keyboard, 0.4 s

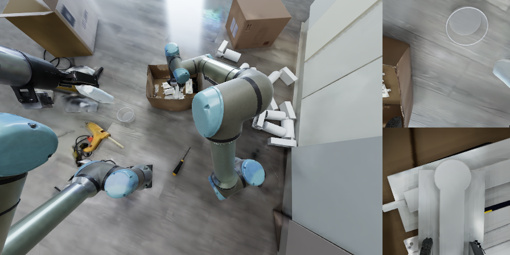R -81 722 540, 0 100 0, -100 0 7, 32. L -382 348 268, -5 89 46, -100 -1 -9, 88. Camera 771, 4 96 29, 100 -4 0

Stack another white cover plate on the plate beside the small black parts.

R> f1 x32
